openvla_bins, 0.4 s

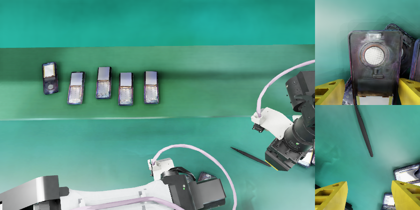R 301 114 662, 1 46 89, 69 -64 32, 50. L 22 245 702, -6 29 96, 97 -19 12, 57. Camera 763, 0 -45 -89

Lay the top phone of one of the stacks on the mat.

128 128 128 128 128 128 134 128 128 128 129 127 129 81
